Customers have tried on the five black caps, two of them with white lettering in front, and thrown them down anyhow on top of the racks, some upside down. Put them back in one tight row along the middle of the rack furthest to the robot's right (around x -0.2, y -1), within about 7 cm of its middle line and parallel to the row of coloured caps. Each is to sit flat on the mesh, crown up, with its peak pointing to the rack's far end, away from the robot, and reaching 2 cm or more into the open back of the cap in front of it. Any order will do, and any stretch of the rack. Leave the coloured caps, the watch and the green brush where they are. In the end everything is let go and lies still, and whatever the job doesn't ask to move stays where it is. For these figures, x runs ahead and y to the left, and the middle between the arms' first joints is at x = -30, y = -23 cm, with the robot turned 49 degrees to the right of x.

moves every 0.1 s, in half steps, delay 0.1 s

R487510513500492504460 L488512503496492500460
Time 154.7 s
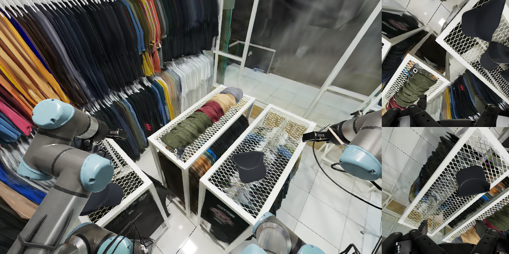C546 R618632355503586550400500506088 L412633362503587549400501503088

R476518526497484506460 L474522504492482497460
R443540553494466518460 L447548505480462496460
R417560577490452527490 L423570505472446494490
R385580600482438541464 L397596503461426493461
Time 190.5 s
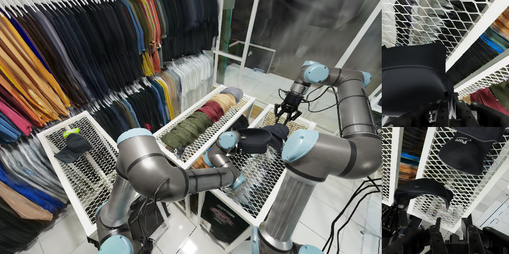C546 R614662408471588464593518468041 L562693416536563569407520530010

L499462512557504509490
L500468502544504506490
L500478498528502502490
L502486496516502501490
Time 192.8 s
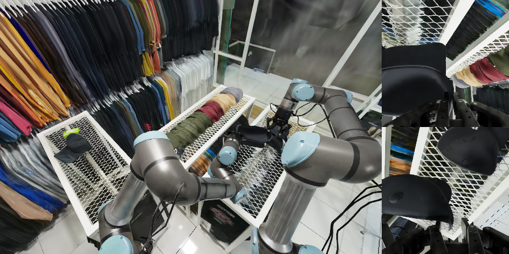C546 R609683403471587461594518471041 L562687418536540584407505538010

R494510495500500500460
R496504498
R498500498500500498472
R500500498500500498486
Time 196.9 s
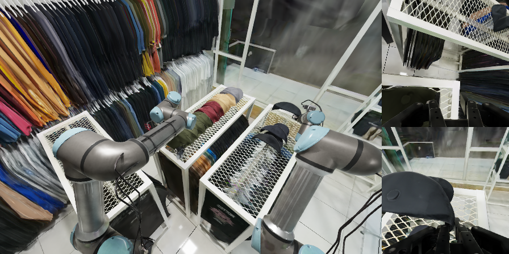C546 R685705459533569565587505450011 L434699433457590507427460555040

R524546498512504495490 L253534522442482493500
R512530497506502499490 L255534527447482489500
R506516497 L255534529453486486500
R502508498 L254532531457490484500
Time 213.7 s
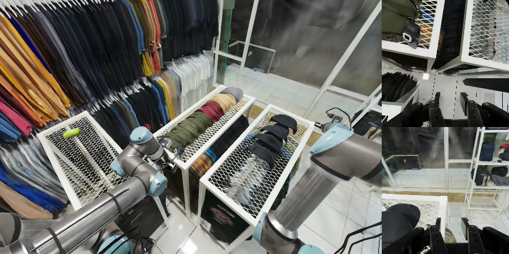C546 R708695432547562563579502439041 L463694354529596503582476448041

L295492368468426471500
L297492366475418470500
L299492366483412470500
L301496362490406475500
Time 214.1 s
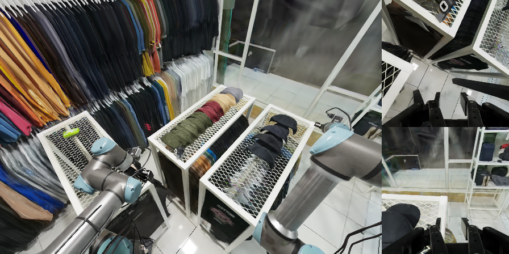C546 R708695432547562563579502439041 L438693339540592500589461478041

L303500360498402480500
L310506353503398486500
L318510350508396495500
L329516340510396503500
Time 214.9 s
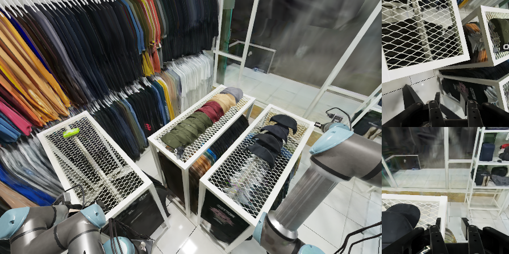C546 R708695432547562563579502439041 L393694304532588537574453549041

L388524289497398534500
L405522277491400537500
L418520268485400539500
L437516258479404538500
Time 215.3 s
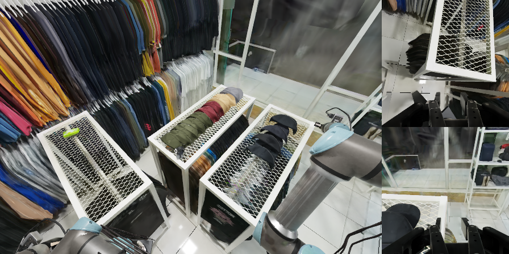C546 R708695432547562563579502439041 L379697280502590544552461576041

L451512253475406536500
L470506248471412534500
L482502245467414531500
L492500244465420531500
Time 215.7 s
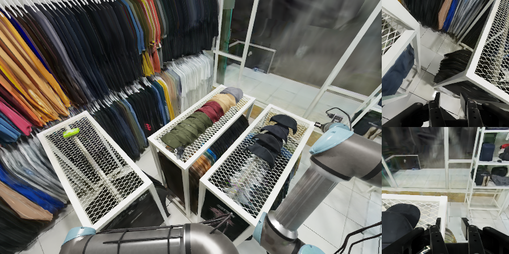C546 R708695432547562563579502439041 L371698251473591531524475594041

L496498243463424529500
L496500243461432529500
L496502243460438527500
L490510248460446527500
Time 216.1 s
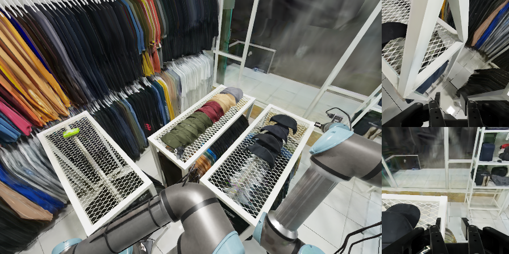C546 R708695432547562563579502439041 L369698221455589506495491599041

L485516254459452529500
L476528273461460529500
L470538291464466527500
L467546324468476525500
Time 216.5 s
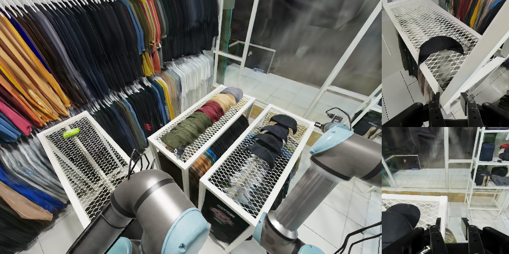C546 R708695432547562563579502439041 L366699192446582482475505597041

L465552354470482523500
L464552386474488522500
L462552408476492520500
L458554428480496518500
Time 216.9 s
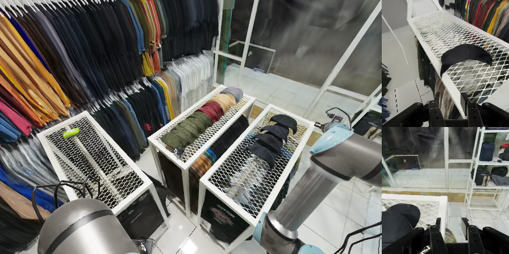C546 R708695432547562563579502439041 L362705173440573467466514593041

L457556442482498517500
L454558454485500515500
L453558464487502513500
L458552474491502511500
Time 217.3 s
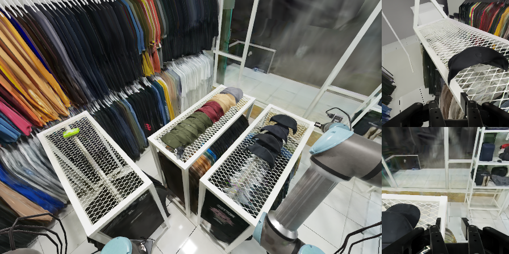C546 R708695432547562563579502439041 L356712165436566461463518591041

L462544481493502507500
L473530488495502506500
L483518492
L490510495
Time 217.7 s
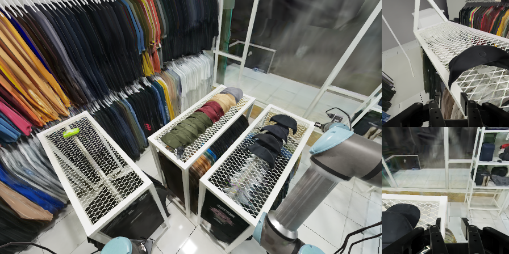C546 R708695432547562563579502439041 L352717163433563460464520591041

L496504498
hold
hold
hold
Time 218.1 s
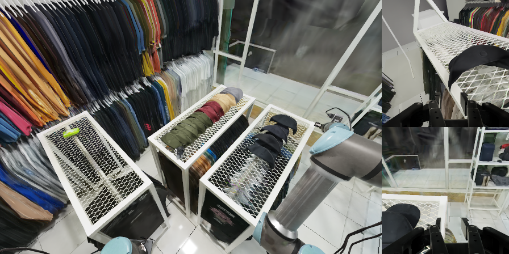C546 R708695432547562563579502439041 L351718162433562460464520591041

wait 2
L487512491
L473524484
L448542469
L429558460
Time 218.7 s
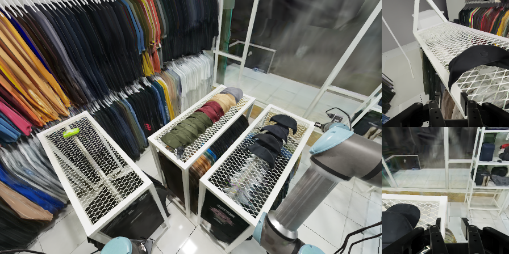C546 R708695432547562563579502439041 L349719161432562460464520591041

L423562457
L423560457500502500500
L433552462
L441544467
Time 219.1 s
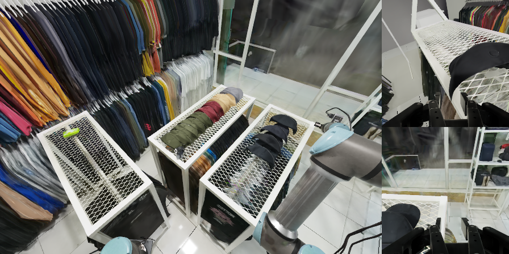C546 R708695432547562563579502439041 L341726157432562460464520591041

L452536474
L458530476
L471522483500500500460
L481516488500500500460
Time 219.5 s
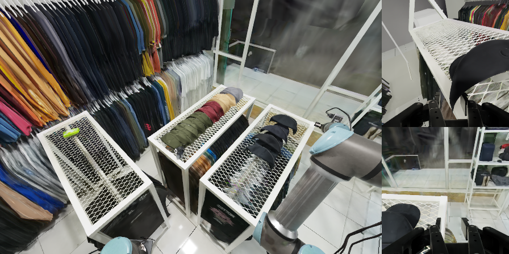C546 R708695432547562563579502439041 L334731153432562460465520591041

L489510493500500500460
L494506497
L498502498500500498468
L500502500500500498483
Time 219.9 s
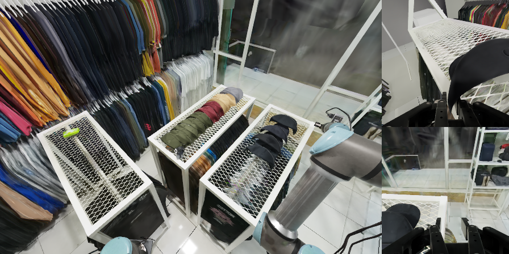C546 R708695432547562563579502439041 L333732152432562460465520592013

L500502500500500498492
L500500500500500500492
L500500500500500500492
hold
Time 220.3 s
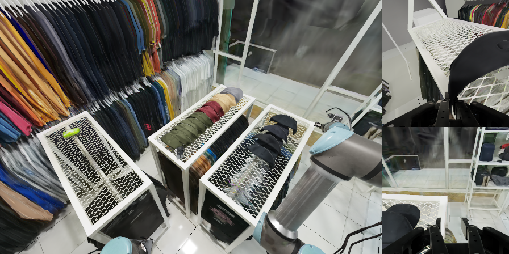C546 R708695432547562563579502439041 L333732152432562460465520591009

L508484495
L515466489
L540442475
L564422461
L601404443
L633392429
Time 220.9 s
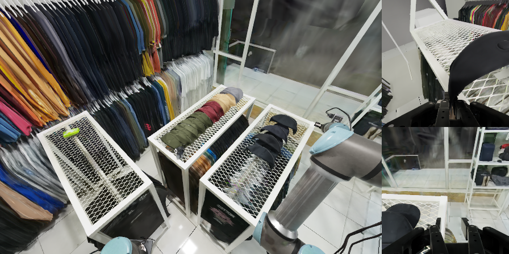C546 R708695432547562563579502439041 L336727150432562461465520592009

L649388427
L657388427
L645380447502498504492
L634370464503498506492
